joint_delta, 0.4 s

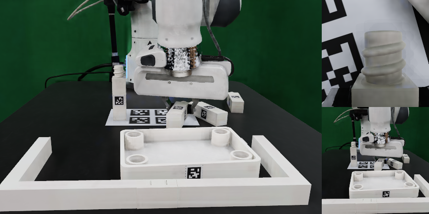R joints 5 20 1 -151 17 158 54, 357 42 38, -23 10 -97, 35 94 1, 30. Camera 1004 -89 232, -95 13 -28, 13 99 1

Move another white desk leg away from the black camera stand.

R501537495522491515497489
